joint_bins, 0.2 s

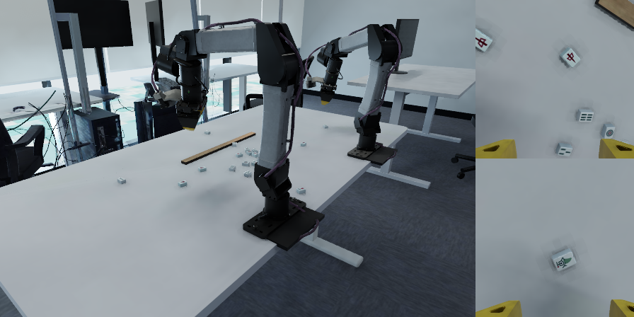R joints -28 83 67 -60 -2 -59, 263 -448 137, 23 -8 -97, 48 -86 19, 44. L joints 6 88 83 -73 13 -27, 311 301 191, 23 -21 -95, 48 -82 30, 41. Camera -396 932 476, 60 -70 -39, -76 -65 0

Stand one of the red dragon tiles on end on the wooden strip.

123 138 122 137 130 112 120 124 135 124 134 130 114 109
